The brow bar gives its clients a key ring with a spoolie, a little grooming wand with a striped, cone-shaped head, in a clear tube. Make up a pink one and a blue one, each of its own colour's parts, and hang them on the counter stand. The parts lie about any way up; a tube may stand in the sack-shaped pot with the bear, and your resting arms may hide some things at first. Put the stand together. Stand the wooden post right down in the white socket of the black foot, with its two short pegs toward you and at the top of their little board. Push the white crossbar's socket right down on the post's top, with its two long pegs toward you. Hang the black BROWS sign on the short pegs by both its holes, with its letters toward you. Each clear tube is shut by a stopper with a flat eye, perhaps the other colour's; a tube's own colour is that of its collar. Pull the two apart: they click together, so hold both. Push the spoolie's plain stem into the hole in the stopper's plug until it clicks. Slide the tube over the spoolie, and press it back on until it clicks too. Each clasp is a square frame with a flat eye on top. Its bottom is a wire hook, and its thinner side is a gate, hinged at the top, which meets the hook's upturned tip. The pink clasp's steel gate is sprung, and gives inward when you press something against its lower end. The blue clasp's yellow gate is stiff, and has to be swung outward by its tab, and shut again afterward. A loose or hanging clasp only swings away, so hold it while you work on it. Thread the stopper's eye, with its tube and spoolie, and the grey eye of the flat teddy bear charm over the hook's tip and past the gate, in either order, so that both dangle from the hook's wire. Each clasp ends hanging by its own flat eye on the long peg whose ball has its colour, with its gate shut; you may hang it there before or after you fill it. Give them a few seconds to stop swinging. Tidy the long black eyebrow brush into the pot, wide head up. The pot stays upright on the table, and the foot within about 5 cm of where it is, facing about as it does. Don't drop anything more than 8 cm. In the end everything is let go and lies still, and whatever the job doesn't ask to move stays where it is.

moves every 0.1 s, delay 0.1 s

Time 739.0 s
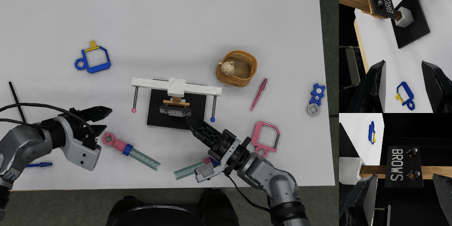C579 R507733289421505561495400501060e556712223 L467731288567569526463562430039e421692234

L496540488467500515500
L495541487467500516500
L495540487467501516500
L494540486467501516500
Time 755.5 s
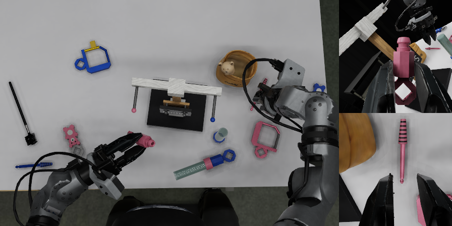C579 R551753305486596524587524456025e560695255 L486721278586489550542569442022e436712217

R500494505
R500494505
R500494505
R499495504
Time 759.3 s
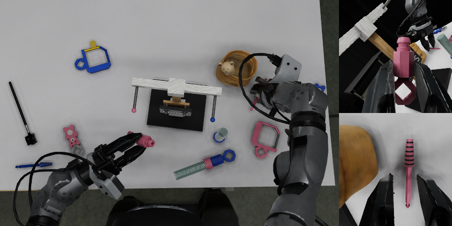C579 R549760310483595527585528456012e553692262 L486721278586489550542570442022e436712217

R501502498500499499488
R500502498
R500502498
R501502498
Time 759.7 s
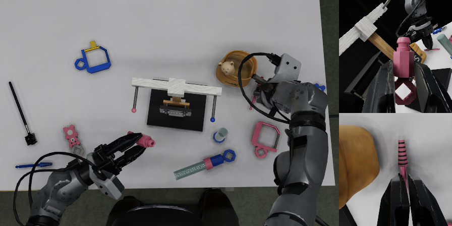C579 R549759310483595528586528457005e553692262 L486721278586489550542570442022e436712217

R500502498
R501502498
R501502498
R501502498
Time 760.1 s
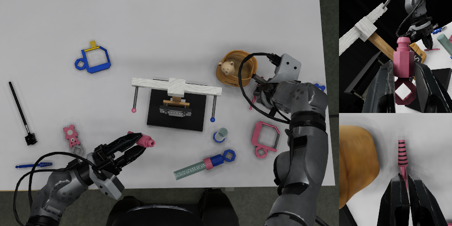C579 R549759310483595528586528457005e555692261 L486721278586489550542570442022e436713218

R501502498
R501502498
R500501499
R501502498
R501485498 L496500505497500494490
R500469499 L491500511494500488490
R497459503505494501496 L488502517487501479490
R493455513511490503496 L488505519481501473490
R496449512517484503496 L501512513472502476490
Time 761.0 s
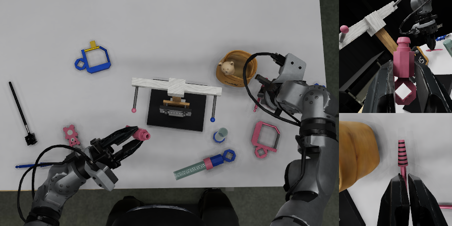C579 R551751309483595528588527461005e560693256 L484721283584478550553553434022e436713222

R496441510520480504496 L513517505467502481490
R488439504526479507496 L529520495463505488490
R478443498528480510496e518509469 L537519491463507491490
R465454488531485514496e510525457 L542520488462508494490
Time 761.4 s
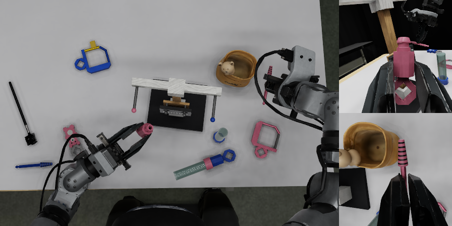C579 R548736308469585543591539488005e567693247 L490727283582485555557512419022e437713224

R461457485533490515496 L544520487462509494490
R458464480534495517496 L545522484462509495490e506504498
R455466479535497518496 L545522483462509495490e511507502
R455471476534498519496 L538516486469508496490
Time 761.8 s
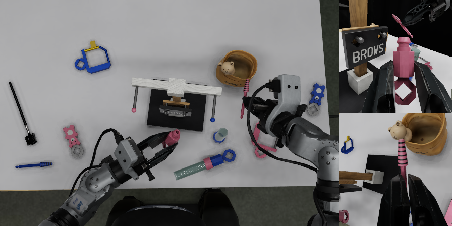C579 R533729298449559562581558511004e566703228 L504734279586503551549471418022e437713223

R457473475534498517496 L530514488475507497490
R465477479528499513496 L518507492486504498490
R470483482523498510496 L510502495493502499490
R482487490514498505496 L504499498
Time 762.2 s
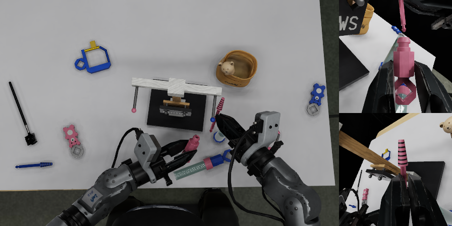C579 R520724290441527576568566530004e557710211 L511738276588512545545452424022e439715224

R491492495508498502496 L504498499
R496493498504499500496 L503498499
R498496498 L503497499
R498497498 L503498500
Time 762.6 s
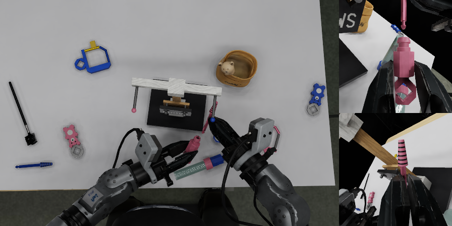C579 R518723289440521577567565535004e554710208 L511738276589512545545452425022e439715224

R498497498 L502498500
R498497499
R499498499
hold
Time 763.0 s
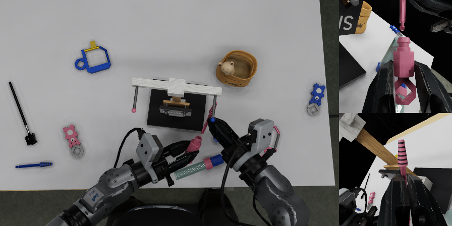C579 R518722288439520577567565536004e554710208 L512738276589512544544452424022e439715224

hold
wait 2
R500501498498502503496
R500503496497504506496
R499504495497504505496
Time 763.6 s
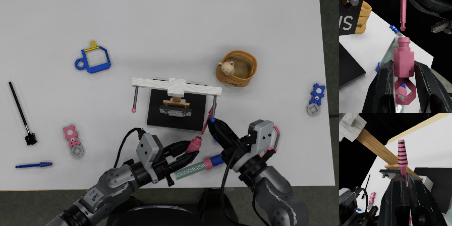C579 R518723288440520578566567533004e553710207 L512738276589512544544452424022e439715224

R498505496499502503496
R497506495
R497507495
R497508495
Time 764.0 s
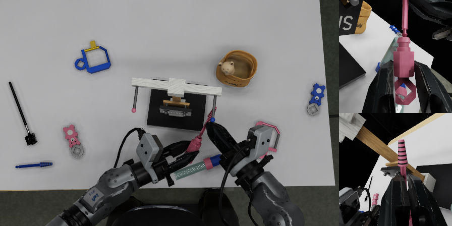C579 R517724286441519579565569532004e551710204 L512738276589512544544452424022e439715224

R497508495
R497507496
R498504498
R499503499
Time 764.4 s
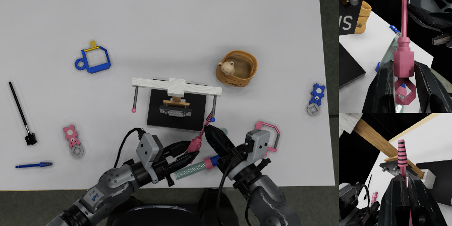C579 R516725285442519579565569532004e550710203 L512738276589512544544452424022e439715224

R499503499
R499503499
R499503499
R499502499
R500502499
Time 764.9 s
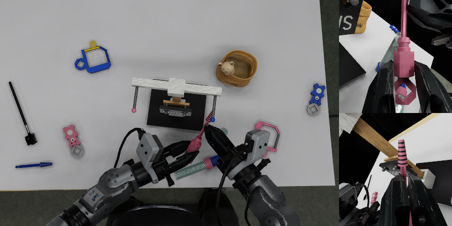C579 R516726285442519579565569532004e550710203 L512738276589512544544452424022e439715224

hold
R499503498 L500499501
R498504497499499500496 L500498501
R498505496 L500497502501500499490
